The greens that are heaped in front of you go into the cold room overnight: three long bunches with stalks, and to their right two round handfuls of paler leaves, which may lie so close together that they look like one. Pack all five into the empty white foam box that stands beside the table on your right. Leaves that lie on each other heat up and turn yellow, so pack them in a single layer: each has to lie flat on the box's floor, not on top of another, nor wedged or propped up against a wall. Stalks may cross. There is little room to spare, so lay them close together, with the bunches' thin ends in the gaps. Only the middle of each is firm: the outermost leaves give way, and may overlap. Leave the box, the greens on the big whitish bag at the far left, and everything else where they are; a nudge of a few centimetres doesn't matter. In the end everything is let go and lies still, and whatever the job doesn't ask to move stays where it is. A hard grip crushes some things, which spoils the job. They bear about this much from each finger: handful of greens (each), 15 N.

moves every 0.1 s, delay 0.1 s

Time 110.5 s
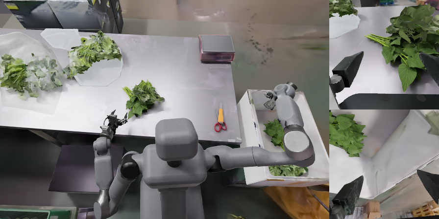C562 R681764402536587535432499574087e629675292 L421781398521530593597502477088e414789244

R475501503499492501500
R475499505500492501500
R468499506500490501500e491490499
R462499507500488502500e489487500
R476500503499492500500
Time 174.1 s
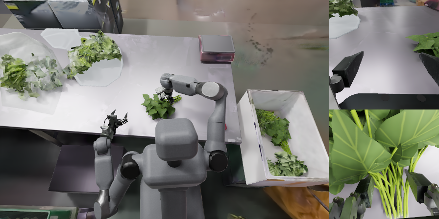C562 R509812430508600503458500591051e567697378 L421781398521529593597501477088e414789244

R500500500500500500489
R500500500500500500495
R500500500500500500495
R500500500500500500495
R500500500500500500505
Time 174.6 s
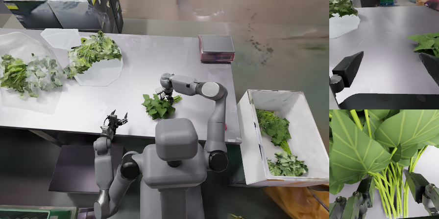C562 R509812430508600503458501591049e567696378 L421781398521529593597501477088e414789244

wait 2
R500498500
R500497500
R500484500
R500471501
R498457503
R498450503
R498466504
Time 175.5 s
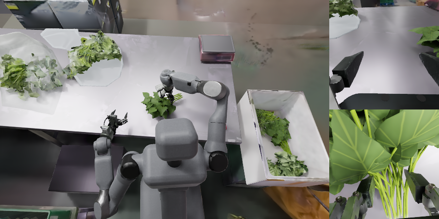C562 R509799429509600502458502591049e568691376 L421781398521529593597501477088e414789244

R498486504
hold
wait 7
R513496496502496500500
R526493492503492500500
R534491490503491499500
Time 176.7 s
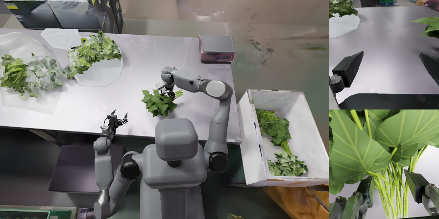C562 R511794429508600505454499589049e572686373 L421781398521529593597501477088e414789244

R535491489503491499500
R534491488502491500500
R534491488502491500500
R534491488503491499500
R534491488503491499500
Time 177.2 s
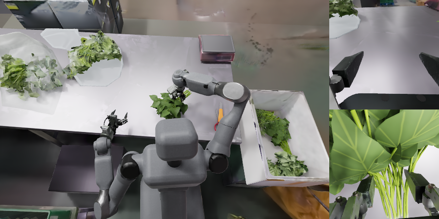C562 R528790424507599512440495580049e589679364 L421781398521529593597501477088e414789244

R523494491502494500500
R524494492502494500500
R529493490503491500500
R535491489503491500500
R523494491502495500500
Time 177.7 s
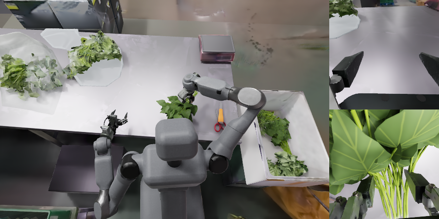C562 R543786419506598518428492569049e603677353 L421781398521529593597501477088e414789244

R523494492501495499500
R529493490501491497500
R535491489501491497500
R523494492501495499500
R523494493501495499500
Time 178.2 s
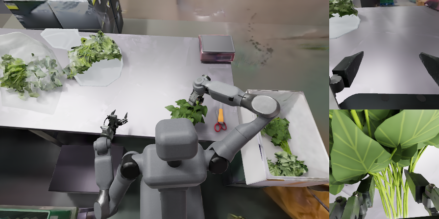C562 R556782413506598521419493559049e616677342 L421781398521529593597501477088e414789244

R529493490502492497500
R535492489502492497500
R522495491501495499500
R523494492501495499500
R530492491501492498500e519507471
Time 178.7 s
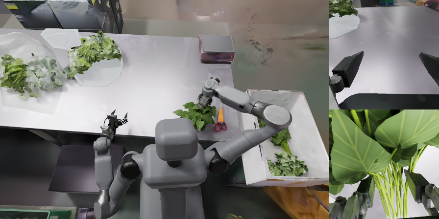C562 R569779409507597524413495548049e626681330 L421781398521529593597501477088e414789244

R534492490501492498500e522510466
R523494493502495498500
R522494492501495498500
R529493490500492497500
R534491490501492498500e519519468
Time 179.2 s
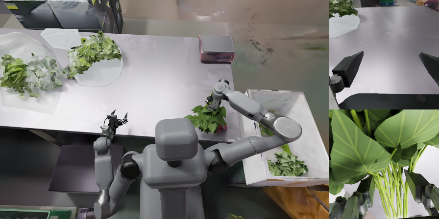C562 R583776404508596526406499535049e635687317 L421781398521529593597501477088e414789244

R521494494501495499500e509506476
R523494494500495498500
R530492491499492497500
R534491490500491498500e511517471
R522493495501495499500e502499477
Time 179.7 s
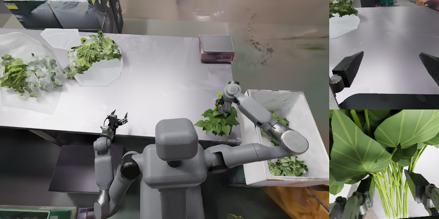C562 R597773398509596526402503521049e641695305 L421781398521529593597501477088e414789244

R524494494502499496500
R517496496501500496500
R505499498500499499500e454418481
R502499500498496502500e398359484
R528496491497494497500e373360486
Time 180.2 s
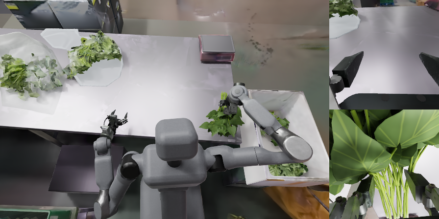C562 R601771397507596529401503516049e636686297 L421781398521529593597501477088e414789244

R544493485496492494500e369387494
R543492483496493494500e394422498
R548490479495492494500e426452497
R551491478495491495500e458477496
R547493483496493496500
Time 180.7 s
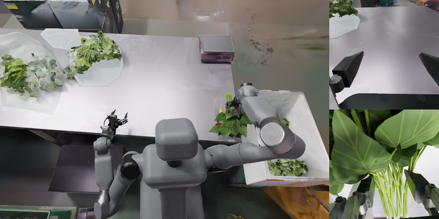C562 R616768391508596525400508499049e601651294 L421781398521529593597501477088e414789244

R528496492498497498500
R524496494499496500500e496498500
R531496491498492499500e497498501
R541496488497493498500
R526498493499496499500
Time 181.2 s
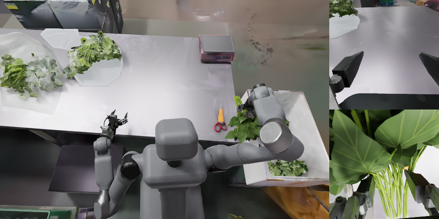C562 R629767386507597522401510487049e599650293 L421781398521529593597501477088e414789244

R525497494499496499500e490495510
R530497491498492499500e484492517
R542498487496492497500
R529499490497496498500
R527500493498495499500e497499514
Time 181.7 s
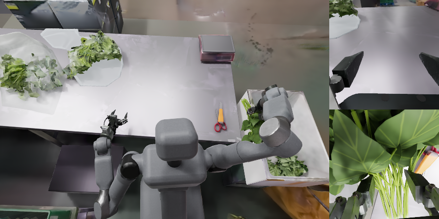C562 R643766381505598519404510474049e599650297 L421781398521529593597501477088e414789244

R532500490498491499500e500501515
R542500486496492498500
R527500491498496499500
R526501493498495500500
R531501490498491501500
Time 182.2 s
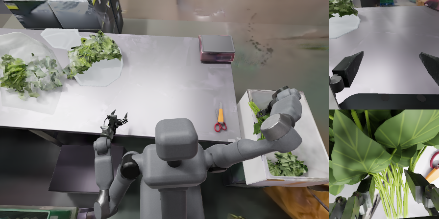C562 R656766376503599516408509461049e602652301 L421781398521529593597501477088e414789244

R540502489498492501500
R527502492498495500500
R527503493498494500500
R531504490497491501500
R539506488497491501500
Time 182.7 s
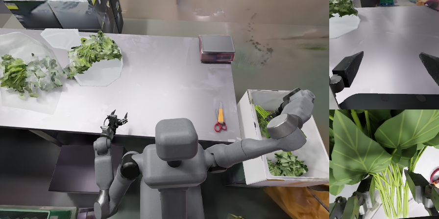C562 R671767370498599512416505446049e611658304 L421781398521529593597501477088e414789244

R527504493498495500500
R524511494498494500500e512512512
R526518491497490501500
R529521488496491501500
R521526493498496500500
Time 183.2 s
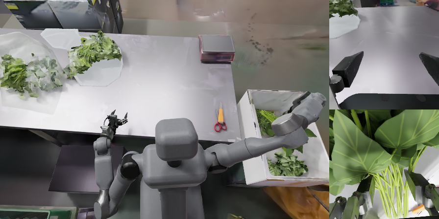C562 R683773366494600508425501434049e620665308 L421781398521529593597501477088e414789244

R514531496
R510536494
R506524495e505508510
R502524497e503507511
R502530498
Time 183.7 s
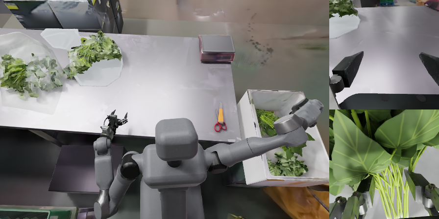C562 R688786365494600508426501433049e626672311 L421781398521529593597501477088e414789244

R498539496
R498527497
R498525499
R500530501
R496538499
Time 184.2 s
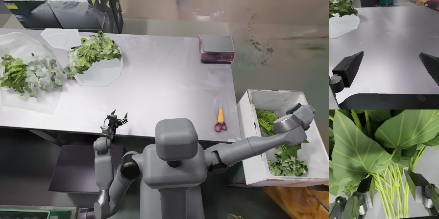C562 R688801365495600507426501433049e629677314 L421781398521529593597501477088e414789244

R497526498e504510510
R498525499e504510511
R500531499
R498538498
R498526498
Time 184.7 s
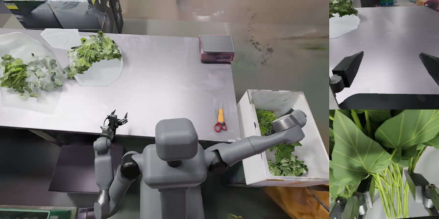C562 R687817364494600507426501433049e633684318 L421781398521529593597501477088e414789244

R498525500
R500530501
R497532499
R497532499e507520508
R498534501e507522508
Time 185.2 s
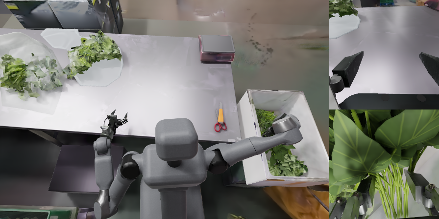C562 R686831364494600507426500433049e638693319 L421781398521529593597501477088e414789244

R498528499
R498525498
R500522501
R499521500
R500512500
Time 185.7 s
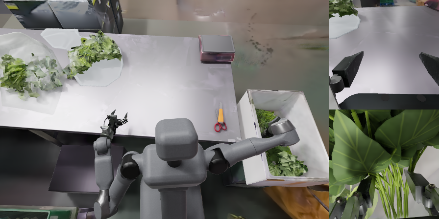C562 R684846364494600507426500433049e641702320 L421781398521529593597501477088e414789244

R500509500
R500510501
R499511500
R500506500
R501505500
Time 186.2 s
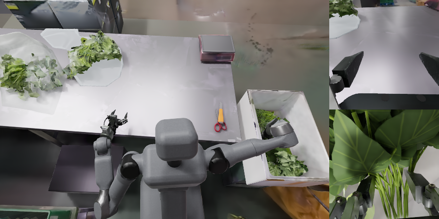C562 R683850364494600507426500433049e643706319 L421781398521529593597501477088e414789244

R501505500
R500506500
R500506500
R500506500e499503504
R501504500e499502505
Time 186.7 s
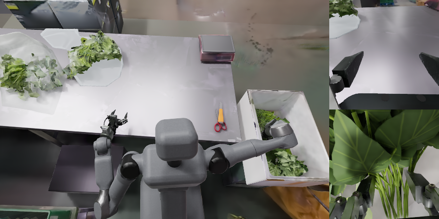C562 R683853364494600507426500433049e643708319 L421781398521529593597501477088e414789244

R501502499
hold
hold
hold
R501500500500500500522
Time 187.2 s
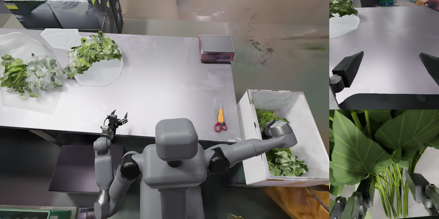C562 R683853364494600507426500433049e643709320 L421781398521529593597501477088e414789244

R501500500500500500522
R501500501500500500517
R500500500500500500506
hold
hold
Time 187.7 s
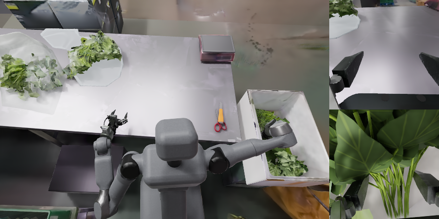C562 R683853364494600507426500433070e643708320 L421781398521529593597501477088e414789244

hold
hold
R500486500
R500471500
R503455501500499500517
R504448500500500500517
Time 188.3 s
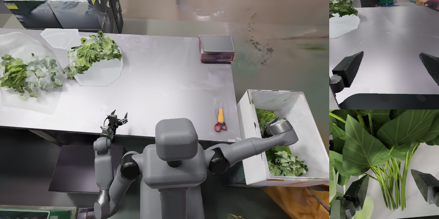C562 R683846365493600507426500433072e640702321 L421781398521529593597501477088e414789244

R507443499500500499512
R507441499e477459506
R507440499e476462505
R509440498
R508440499
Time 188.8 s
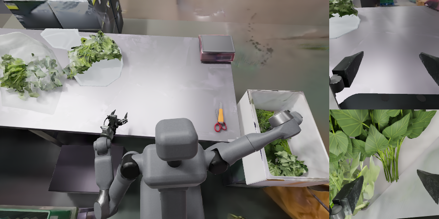C562 R685817364493600507426500433087e630683324 L421781398521529593597501477088e414789244

R509440501
R509439501497500495500
R509439501494500492500e468471510
R506439502493500491500
R507441499492500491500
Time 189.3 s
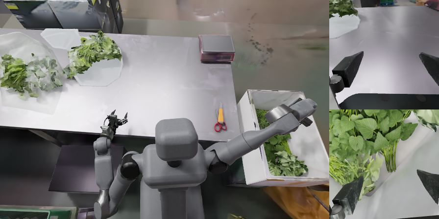C562 R688784364501600500426500433087e618668324 L421781398521529593597501477088e414789244

R507441499492500492500
R508440500492500491500
R506464501495500494500
R503488502e492498508
R500502498
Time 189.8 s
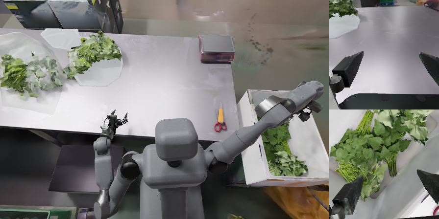C562 R690763364510599490426501433087e607661328 L421781398521529593597501477088e414789244

R501500498
hold
hold
hold
hold
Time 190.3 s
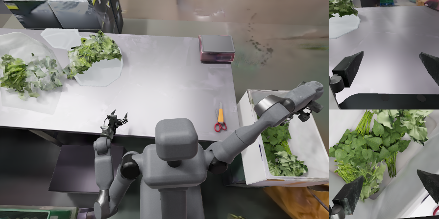C562 R690763364510599489426500433087e607662329 L421781398521529593597501477088e414789244

hold
hold
hold
hold
hold
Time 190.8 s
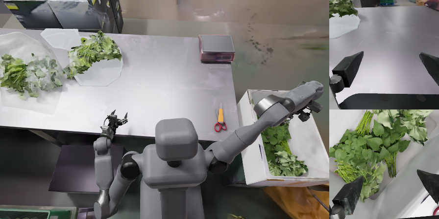C562 R690763364510599489426500433087e607662329 L421781398521529593597501477088e414789244

hold
hold
hold
hold
hold
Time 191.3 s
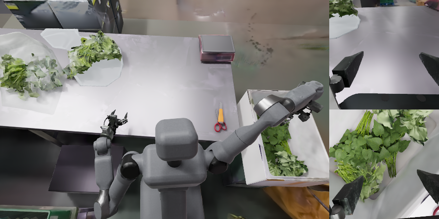C562 R690763364510599489426500433087e607662329 L421781398521529593597501477088e414789244

done
